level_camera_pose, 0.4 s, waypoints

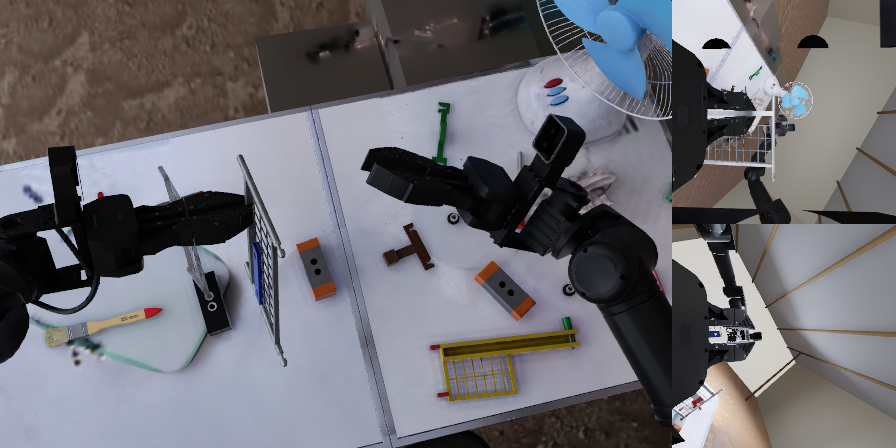R 48 741 331, -91 -41 5, -19 53 82, 24. L -113 783 294, 94 20 28, 34 -45 -83, 10. Camera 1112, 0 94 34, 100 0 0
R512685333409459505481553582024 L472696324594520528534455417010

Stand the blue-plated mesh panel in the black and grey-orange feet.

L484682331594494533526449418000
